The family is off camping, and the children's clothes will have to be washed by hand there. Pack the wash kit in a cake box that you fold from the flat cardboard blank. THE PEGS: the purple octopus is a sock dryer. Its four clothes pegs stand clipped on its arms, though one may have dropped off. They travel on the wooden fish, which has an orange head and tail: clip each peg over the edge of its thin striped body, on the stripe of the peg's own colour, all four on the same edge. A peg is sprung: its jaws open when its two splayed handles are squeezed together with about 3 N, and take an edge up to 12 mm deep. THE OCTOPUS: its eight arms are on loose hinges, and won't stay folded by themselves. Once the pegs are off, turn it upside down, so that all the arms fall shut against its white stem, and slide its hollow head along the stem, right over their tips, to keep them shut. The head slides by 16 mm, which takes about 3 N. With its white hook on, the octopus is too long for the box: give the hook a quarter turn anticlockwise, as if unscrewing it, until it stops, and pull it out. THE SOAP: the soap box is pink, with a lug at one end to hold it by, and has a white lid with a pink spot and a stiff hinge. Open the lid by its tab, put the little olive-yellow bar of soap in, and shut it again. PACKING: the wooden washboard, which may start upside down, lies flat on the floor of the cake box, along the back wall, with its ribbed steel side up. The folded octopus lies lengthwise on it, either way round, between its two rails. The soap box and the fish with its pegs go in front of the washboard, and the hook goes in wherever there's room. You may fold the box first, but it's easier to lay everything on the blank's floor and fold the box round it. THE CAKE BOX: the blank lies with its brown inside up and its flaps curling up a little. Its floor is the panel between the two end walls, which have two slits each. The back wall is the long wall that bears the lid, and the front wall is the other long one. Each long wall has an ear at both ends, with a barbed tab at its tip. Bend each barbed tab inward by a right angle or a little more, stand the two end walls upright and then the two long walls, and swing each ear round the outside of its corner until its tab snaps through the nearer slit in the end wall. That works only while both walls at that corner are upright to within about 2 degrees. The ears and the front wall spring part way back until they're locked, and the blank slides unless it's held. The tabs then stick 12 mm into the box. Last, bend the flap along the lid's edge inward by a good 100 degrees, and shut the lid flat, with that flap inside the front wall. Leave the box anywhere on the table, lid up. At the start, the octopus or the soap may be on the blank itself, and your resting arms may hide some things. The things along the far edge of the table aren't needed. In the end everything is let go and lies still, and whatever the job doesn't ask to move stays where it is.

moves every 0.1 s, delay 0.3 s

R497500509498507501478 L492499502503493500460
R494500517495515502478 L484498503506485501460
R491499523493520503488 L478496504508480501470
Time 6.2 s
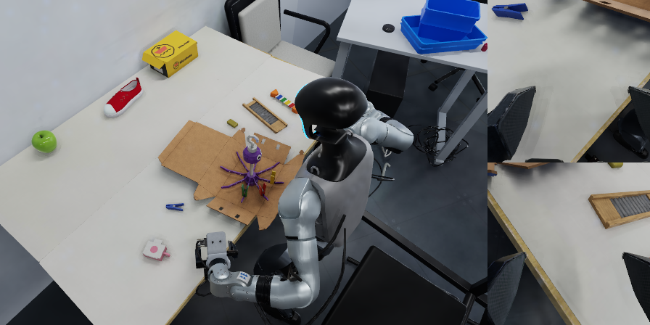C554 R563732454414551499479466592081e615695413 L477737349484558580599509513080e530698304

R491498524493521504500 L476495504508479502489
R491498524493521504500 L475494504508479502500
R491499524493521503500 L476495504509479502500
R491499524493521503500 L476495504509480501500
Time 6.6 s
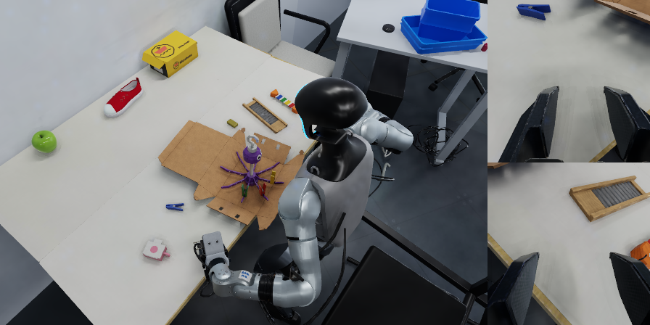C554 R561732460414550511495471596059e615696413 L472737350469552580595508531038e531700306

R492500524493521503500 L476495504508480501500
R492499524493521504500 L476495504508479501500
R492499524493521503500 L477495504508479500500
R492500523492521503500 L479496505507480499500
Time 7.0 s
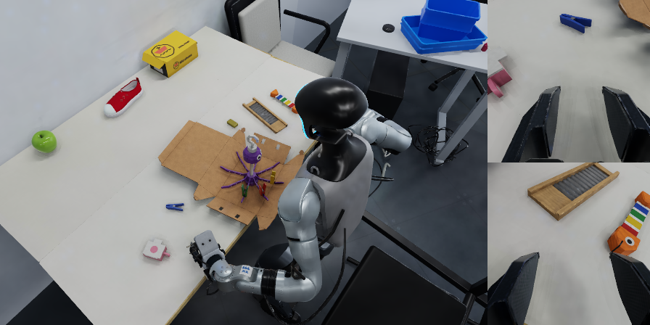C554 R559732469418549529521479595059e614697413 L464735351449543574583504555037e533705309

R492500523492520503500 L480496506507480497500
R492500523492520503500 L481496507506480495500
R493501522493520503500 L482497509506480494500
R493501522493521502500 L484497509506481492500
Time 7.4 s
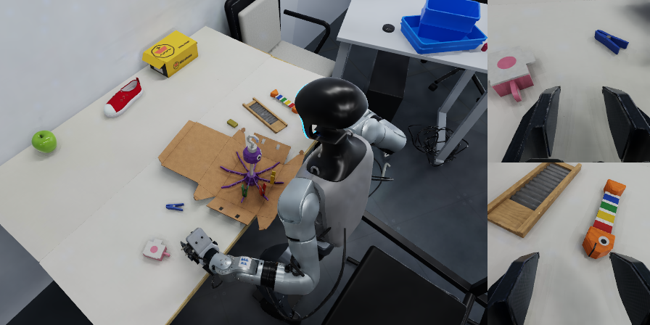C554 R556732478425548546546488588059e611699415 L456734352431537562566497575037e533710315

R493500522493521502500 L485498510506482491500
R496500513495513501500 L487498510505482489500
R500500505497506501500 L487499511504482488500
R501498502 L489499513503484487500
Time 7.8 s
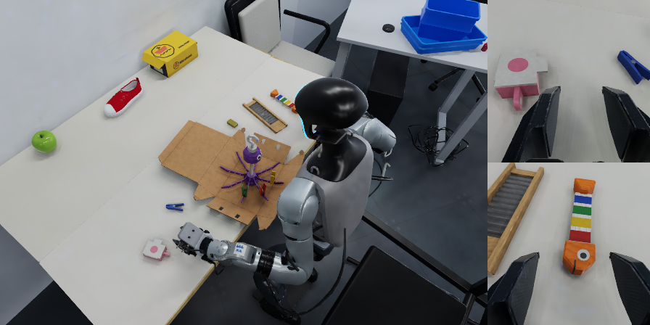C554 R553732486437550559567497574059e606703419 L449733355420538546544486589037e530715322

R499497502 L490500515502485485500
R499497502 L492500517500487483500
R499497502 L494501519498489481500
R499497501 L499504522494493479500
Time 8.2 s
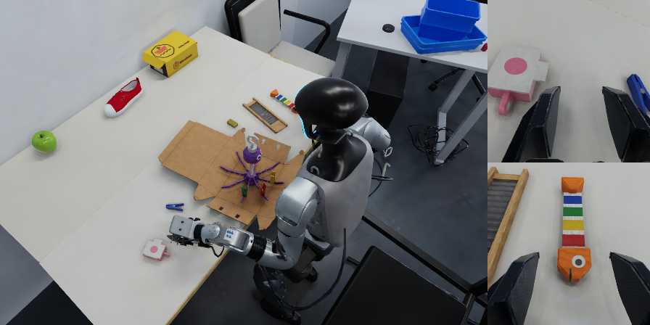C554 R553733488442552562573500568059e604705421 L443733358417548529519476595037e522718333

R499498501 L502505525492496478500
R499498501 L509505528489501482500
L512505526487505487500
L512502522486506491500
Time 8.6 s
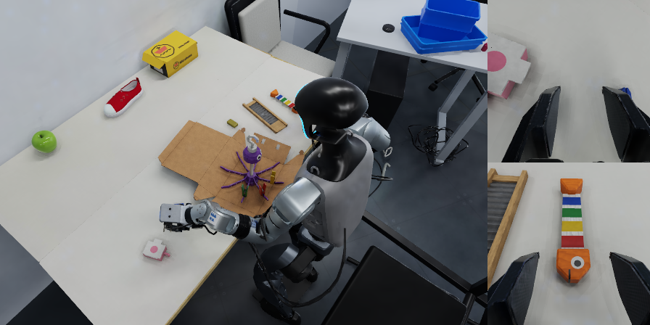C554 R553733488442552563573500568059e604705421 L440733365427566517499475597037e511717349

L506497517491505496500
L505495519494507499500
L504494519494507500500
L504492521495508501500
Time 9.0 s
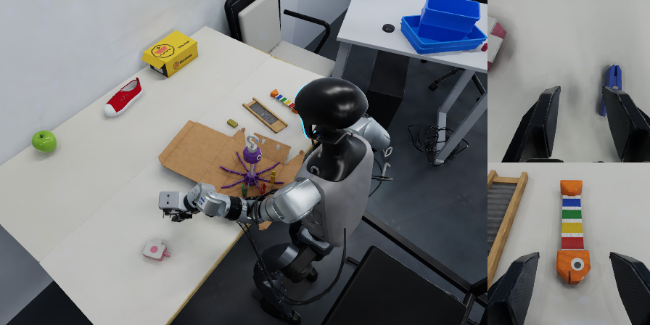C554 R553732489442552563573500568059e604705421 L444736371440580508497487599037e506713360

L504492521496507501500
L503491520496507501500
L503492519496507501500
L502491519497507502500
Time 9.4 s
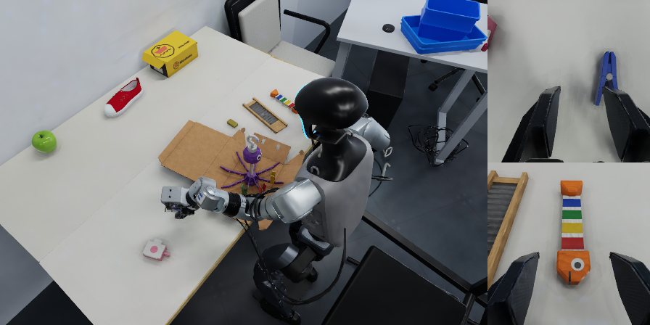C554 R553732489441551563573500568059e604705421 L446737373443582505500494600037e506712362

L502491517497506502500
L500491516498505502500
L499491514499505503500
L498490512500504503500
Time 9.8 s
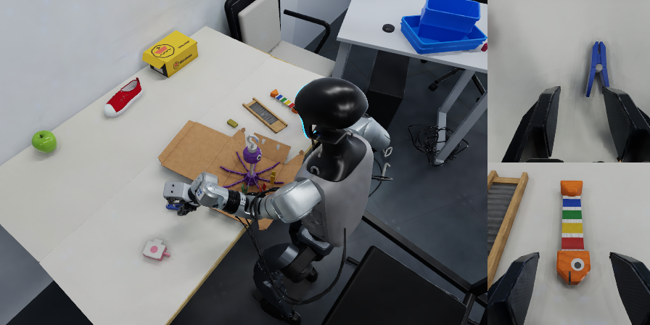C554 R553732489441551563573500568059e604705421 L448737376445584503503498600037e506712363

L497490511500504503500
L497490510500503503500
L497491510500503503500
L498493508500503503500
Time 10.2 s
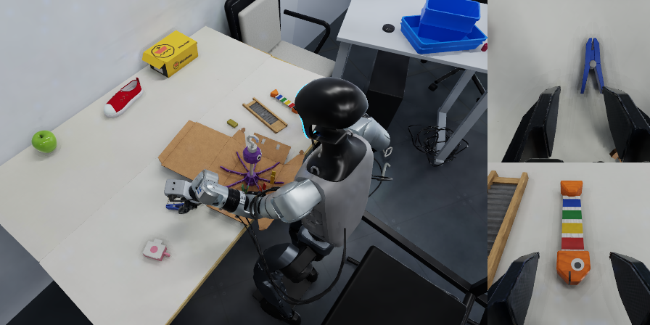C554 R553732489441551563573500568059e604705421 L449737377446584503505500600037e506711363

L499495505
L499496502
L499498501
hold
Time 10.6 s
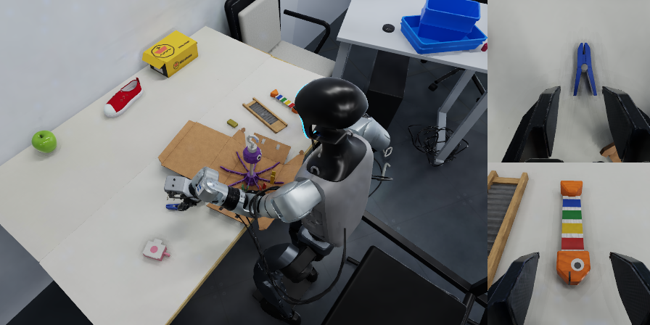C554 R553732489441551563573500568059e604705421 L449735379445583504508501600037e505711364

hold
hold
hold
R496508504 L498506501500499498500
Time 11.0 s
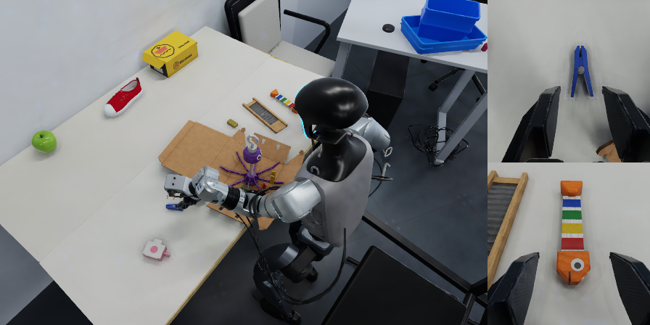C554 R553732489441551563573500568059e603705421 L448735380444583504508500600037e505711364

R494513507 L497510502500498497500
R493518508501501499500 L496512502500498496500
R495518504 L496510501499498497500
R497513501 L497507500
R499511500 L499506500
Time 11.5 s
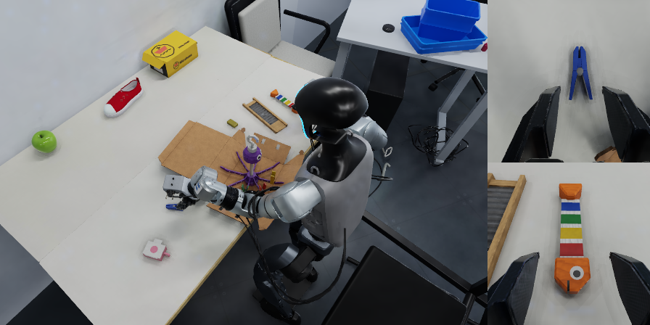C554 R551734491442551564574500568059e602705422 L448736380446584504507500600037e504711363

R499511499 L499507499
R498512498 L500509498
R498511498 L500510497
R499511498 L500509497e500504489
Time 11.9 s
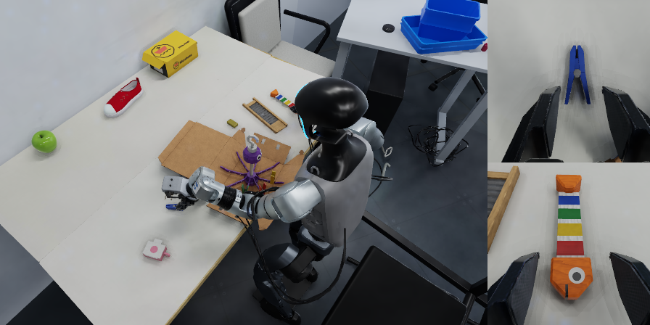C554 R551738492443551564574499567059e600707423 L447739381447585504506500600037e504710362

R499509498 L500508497e499503490
R498508498 L501507500
R498505497 L501504501
R498504497 L500503498
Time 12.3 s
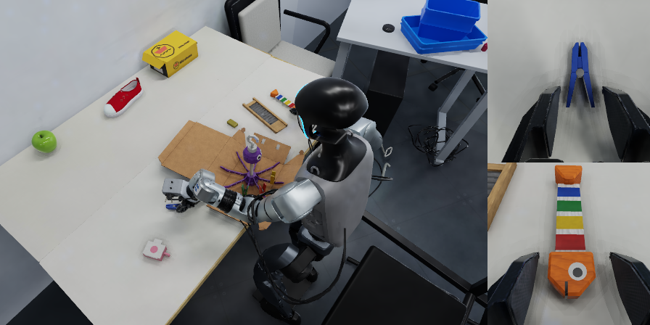C554 R551741492443551564574499567059e599707422 L447742381447585503506501600037e504711360

R498503497 L500502498
R498504497 L500501498
R498504497499499500461 L501502497
R499503498499499500461 L500502497
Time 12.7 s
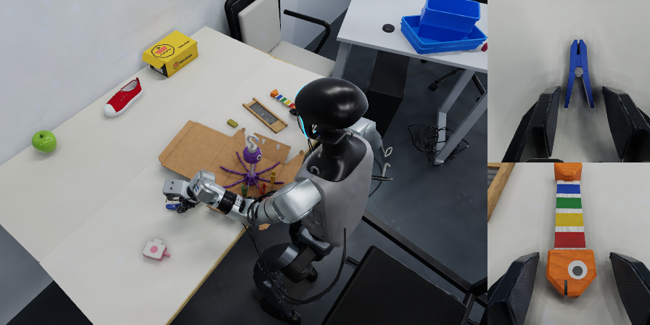C554 R551741492443551564574499567059e599708422 L447743381447585503506501600037e504712359

R500502499499500500476 L500501498
R500501500500500500487
R500500500500500500487
R500501500500500500487
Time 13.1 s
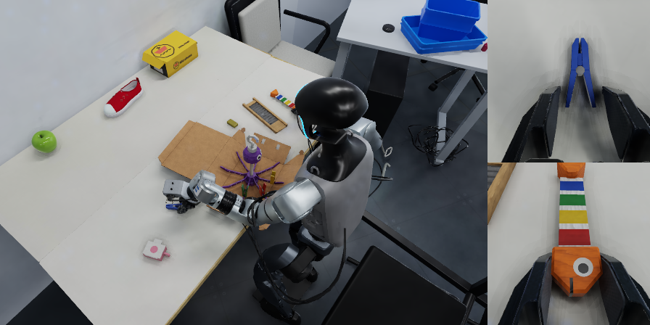C554 R550742492442551564574499567034e598708422 L447743381447585502506501600037e504712359

hold
hold
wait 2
R497486497501498500490 L500500500500500500470
R494471495502497500490 L500500500500500500470
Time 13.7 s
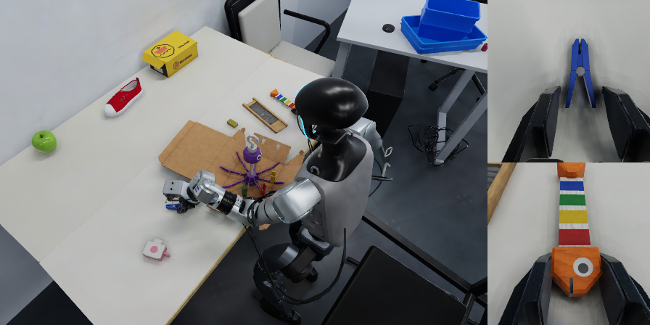C554 R550742492442551564574499568034e599708422 L447743381447585503506501600037e504712359

R492461495503496501490 L500500500500500500484
R483462491509492503490
R476470484512487504490
R471475481515484504490
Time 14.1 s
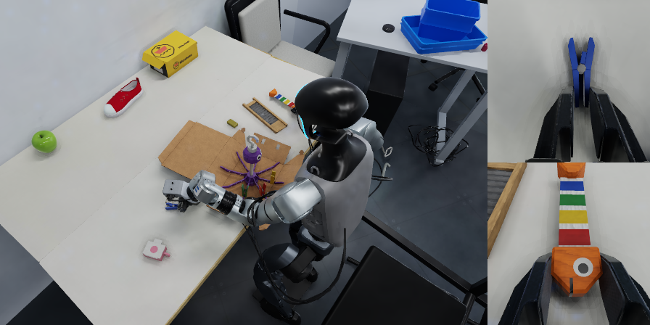C554 R549738490441551562572498570034e600707422 L447743381447585503506501600012e504712359

R469478479516483504490
R473482481514485504490 L499485502
R476485483512487504490 L498470503501501501490
R479486485511488503490 L497460506502503501490e490485520
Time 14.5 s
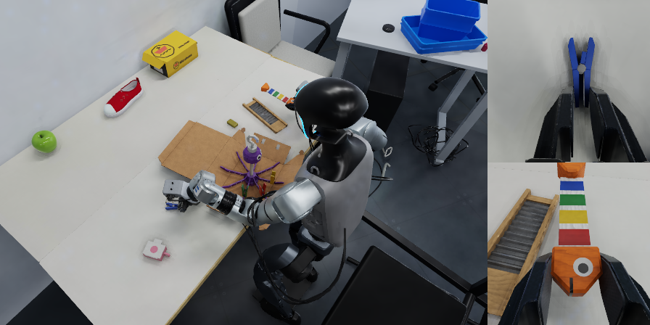C554 R541728485430541559561491579034e602706422 L447743381447585503506501600012e503712359

R486489489508492502490 L498472503
R484488489508491503490 L492481513503506504490
R480486487510490503490 L485484524505510508490
R479486486510489503490 L482482530505511510490
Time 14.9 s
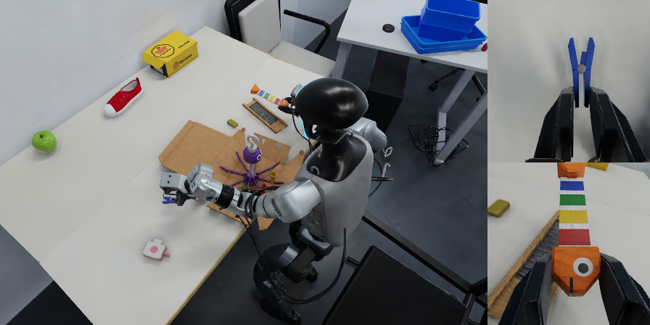C554 R533724479420531552549482586034e601706421 L446733382446584504506499600012e501709363

R479486484511489503490 L481483532505512510490
R477485483512487504490 L479482535506513511490
R479486485511488503490 L481484530505511510490
R477485483511487503490 L477498523507513509490
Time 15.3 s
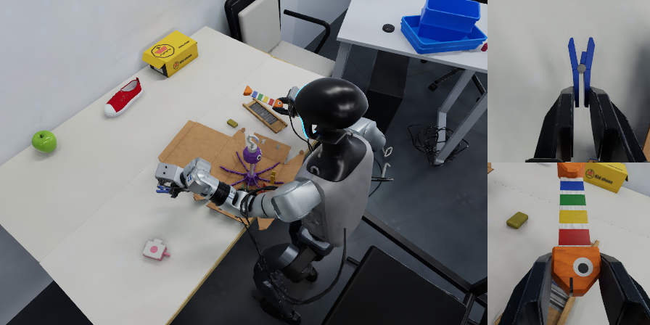C554 R527721475414525545539475588034e600707422 L441728388440579514516495599012e497706362

R474484480513486503490 L470509517509515510490
R471481477515484504490 L467514506510517510490
R471482476515483504490 L472514501511518509490
R471483476515482504490 L480508497513518508490
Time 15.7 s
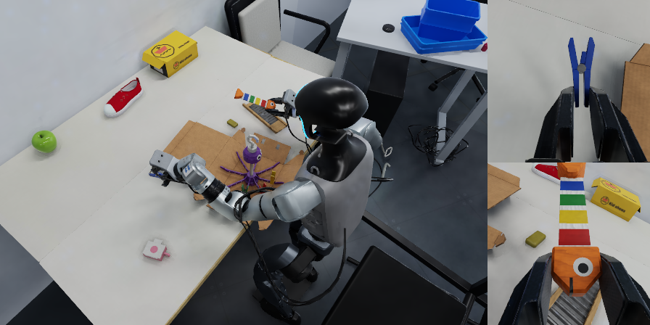C554 R518717470407516534527465590034e598708424 L433725398435570530533490594012e493703358

R471483477516482504490 L486503496514518507490
R471484477516483503490 L495496500514518506490
R471484476515483503490 L501491502514518505490
R472485476515483503490 L507489505514518504490
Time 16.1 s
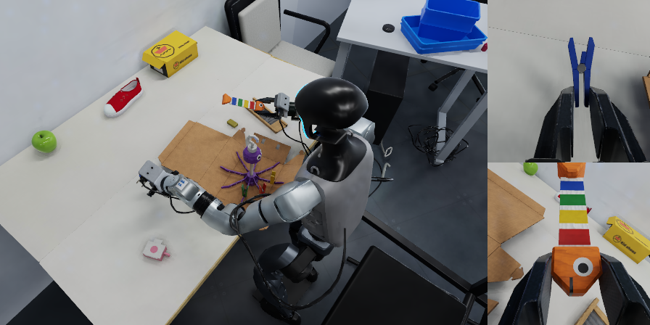C554 R508711462402507517511450586034e592708427 L425730398439559553554482582012e489701348

R472485476515483504490 L508487505514518504490
R472485476514483504490 L514486507513518503490
R472485476514483504490 L518486508513518501490
R472485476514483504490 L522484511514518500490
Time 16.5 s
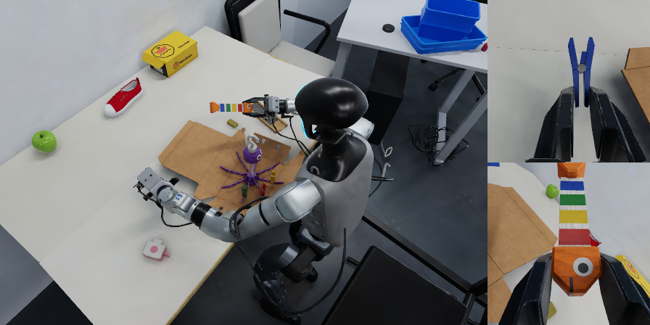C554 R497705454400503497496435575034e584707432 L427729400452545575572472563012e489700344

R472485476514483504490 L523484511514518500490
R472485476514483504490 L524482512515518500490
R473486477514483503490 L526483512515518499490
R483491485509489502490 L526481511515517498490
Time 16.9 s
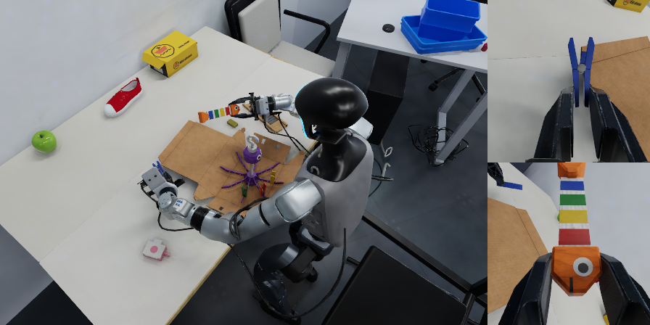C554 R486699446403500476485422561034e572705436 L435726404472533590585464540012e489700343

R494497493504495501490 L526479510516517498490
R500498498 L527477509517517497490
R499494498 L528477507517516496490
R499494498 L528476506517516496490
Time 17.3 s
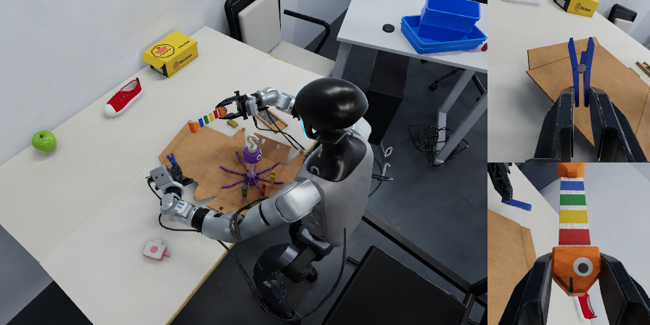C554 R478696440408503461478414546034e561700439 L446722409495518598590458513012e489701344

R499494498 L529476505517516496490
R499494499 L527478504516515496490
R499494499 L523479504515513497490
R499496499 L517483503512510498490
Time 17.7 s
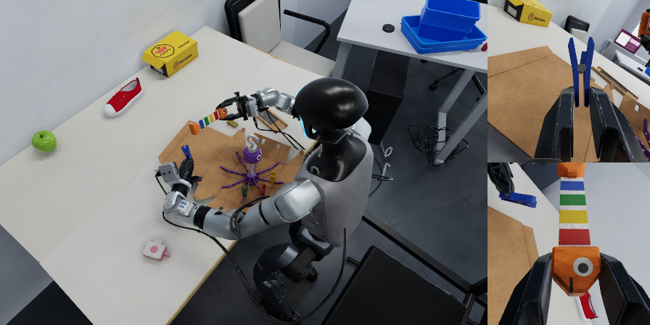C554 R478697439408503461477414546034e561700439 L458716412517500599587453485012e490702346

R500497500 L510483504510507499490
L505483504507504499490
L502483504506503499490
L502484503505502499490
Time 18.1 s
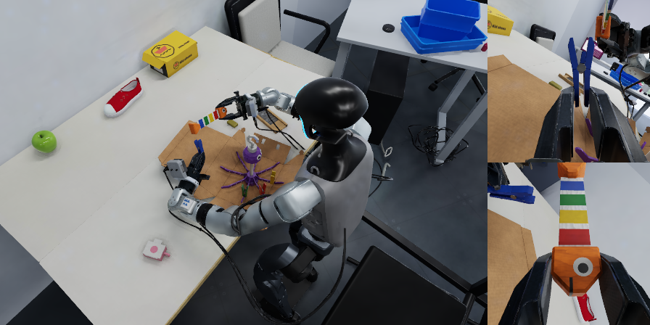C554 R478696439408502460478414545034e561700439 L467711413533485593581453464012e491703349

L501486503505502499490
L501486504505502499490
L500487503504502498490
L500487503504502499490
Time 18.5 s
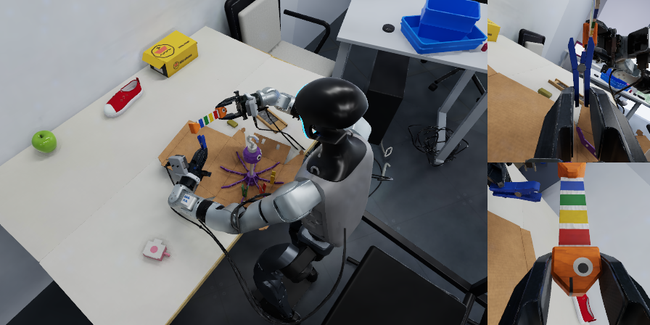C554 R478695439408502460478414546034e561700439 L469708415537480591579454458012e491702350

L499490502504501499490
L498492501503500499490
L497493500
L497493500
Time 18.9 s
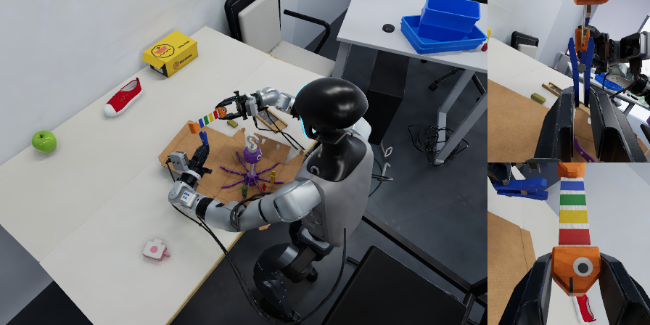C554 R478695439408502460478414546034e561700439 L471705416540477589576455454012e490702352

L496494499
L496494499
L496495499
L497496500
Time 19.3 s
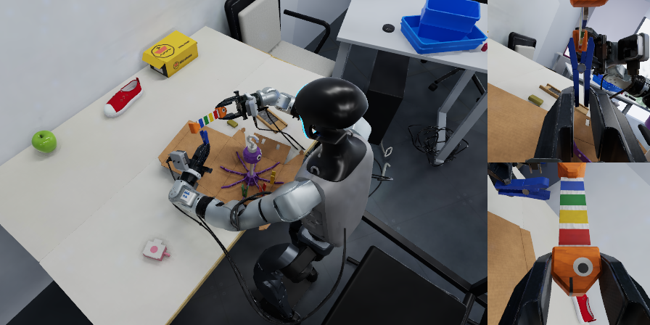C554 R478695439408502460478414546034e561700439 L471705416541476588576455453012e490702352

L498497500
hold
hold
hold
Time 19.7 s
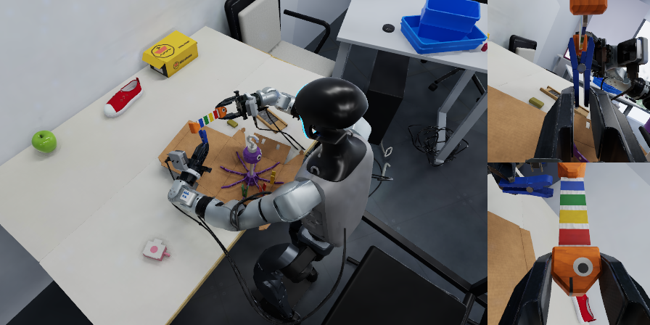C554 R478695439408502460478414546034e561700439 L470704416540475588576455453012e490701352

hold
L502497502500499500490
L504494504501498499490
L503491506
L500490506
L499494504
L500497502
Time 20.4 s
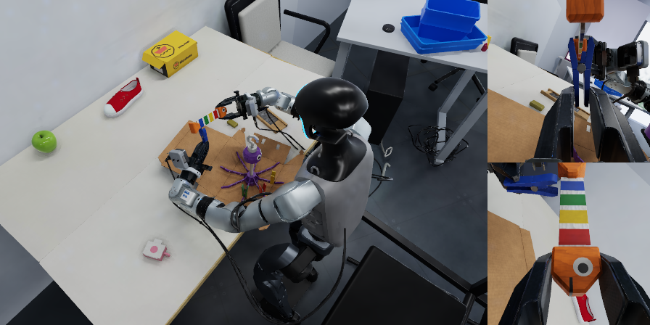C554 R478695439408502460478414546034e561700439 L471702417538474589577455454012e490702351

hold
hold
hold
hold
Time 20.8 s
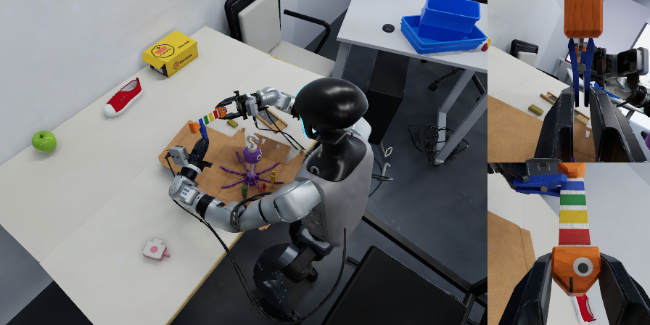C554 R478695439408502460478414546034e561700439 L470700418538474589577455454012e490702351

L500499501
L499498502
L500498502500501500521
L500499501500500499521
L501501500499500499515
hold
L500502499
L499503499
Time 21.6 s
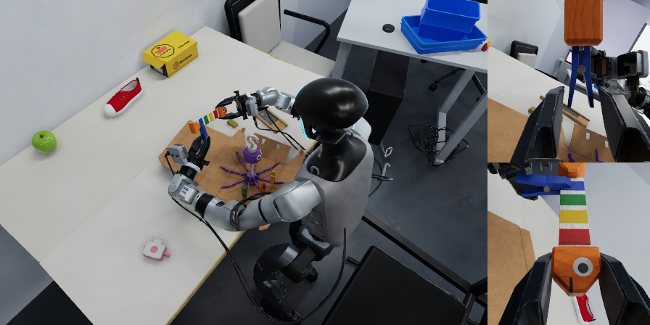C554 R478695439408502460478414546034e561700439 L470699419538474589577455454030e490701352

L499503499
L507511489499503504500
L515520480499505509500
L514517484499505509500
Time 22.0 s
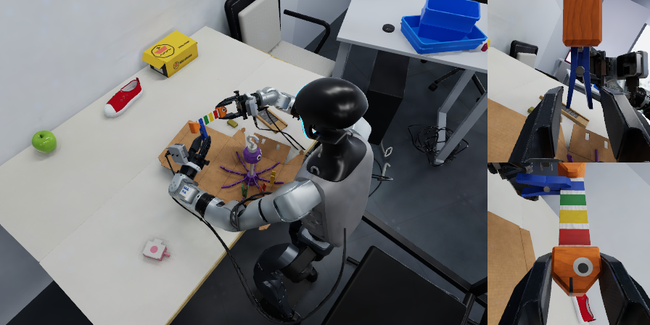C554 R478695439408502460478414546034e561700439 L470699419538474589576454454031e490702351

L515504487499507513500
L517496486499509517500
L521494484498511520506
L523492485498512520506
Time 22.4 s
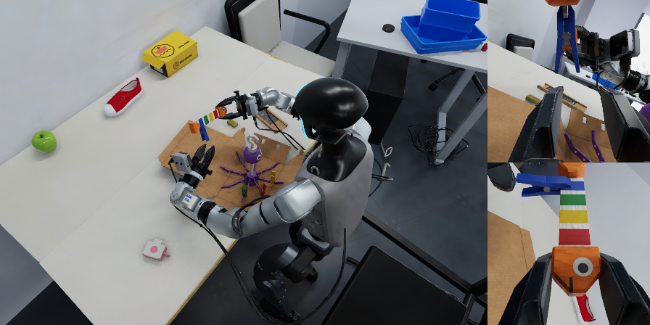C554 R478695439408502460478414546034e561700439 L474704413543477587577459451031e491704347

L522491484497512521500e493487480
L521492484497512521500e493485479
L522491484498512519500
L522491485499512518500
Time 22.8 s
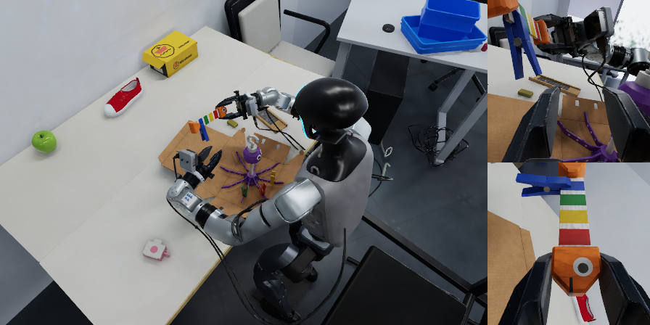C554 R478695439408502460478414546034e561700439 L480701408557491581578476442037e490702342

L520491484499511519500
L519492484499511520500
L517494485499511520500
L515495486500511520500e495480487
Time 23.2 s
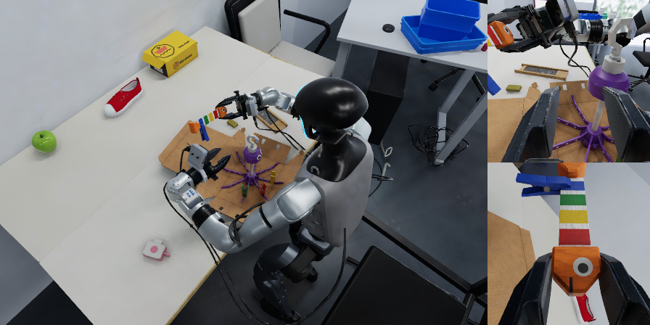C554 R478695439408502460478414546034e561700439 L487698402569508572573493432037e488696335

L513496488500510520500e495478488
L514496489501511520500
L515497491502512519500
L512499491502511520500
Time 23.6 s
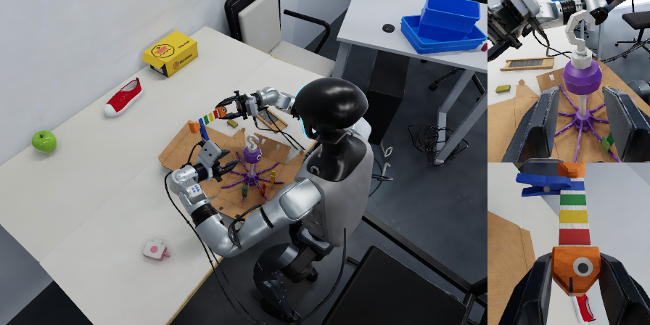C554 R478695439408502460478414546034e561700439 L493696396574528561562508422037e487691331

L510501491501511520500
L509501491501511521500e498480494
L509500492501511521500e498478494
L510501492501511520500
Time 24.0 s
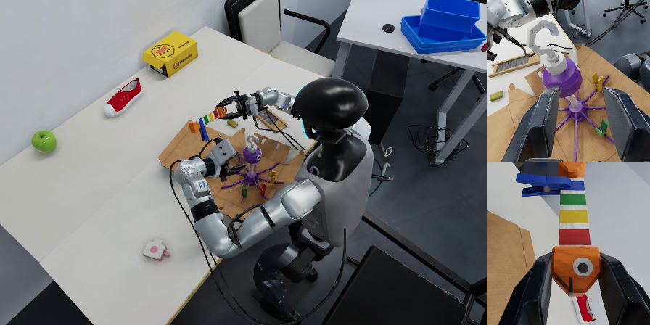C554 R478695439408502460478414546034e561700439 L499695393575542552548520415037e486686328

L511502493502511518500
L508503493502510519500
L507503494502511520500
L506503496503512520500e499484500
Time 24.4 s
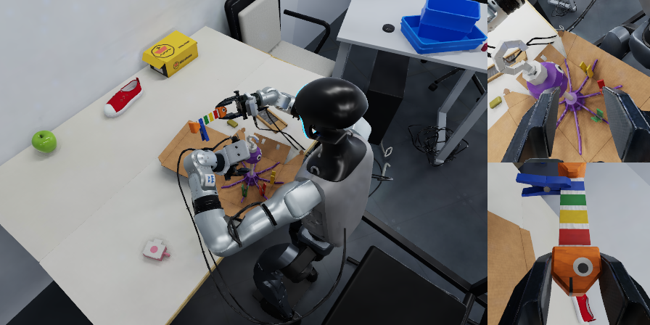C554 R478695439408502460478414546034e561700439 L504695389568561540526531408037e485679327

L505505496502512520500e499484501
L505507496501512518500
L506509497501512517500
L505509498502512517500
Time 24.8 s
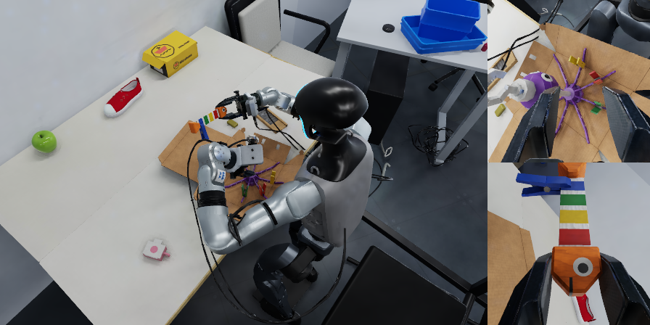C554 R478695439408502460478414546034e561700439 L507696386557576532503537407037e485675327

L504509499502513518500
L504509499502513518500e497490507
L503510500502513518500e497488508
L503512500501513517500
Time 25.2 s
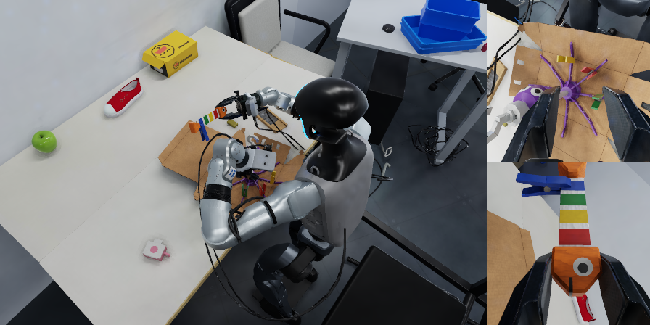C554 R478695439408502460478414546034e561700439 L511698384547585525481537409037e484673328

L503515502501513515500
L501515503501513516500
L499517506501514516500
L498519508501514516500e495496521
